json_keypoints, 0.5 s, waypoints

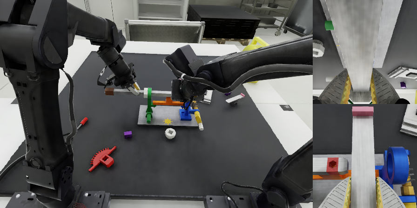R 331 -62 160, 72 1 -69, 0 -100 0, 20. L 361 110 138, 0 -53 -85, 100 1 0, 16. Camera -155 38 522, 76 -1 -65, 2 -100 4
{"right": {"points": [244.5, -62.5, 243.3, 330.9, -41.9, 160.1, 331.0, -81.5, 159.9]}, "left": {"points": [360.7, 173.0, 240.6, 379.0, 110.1, 138.4, 343.1, 109.7, 138.5]}}

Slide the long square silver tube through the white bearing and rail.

{"right": {"points": [244.6, -59.4, 241.4, 330.4, -47.4, 157.7, 330.6, -67.4, 157.4]}, "left": {"points": [360.5, 173.1, 240.8, 370.9, 110.2, 138.6, 350.9, 110.1, 138.7]}}
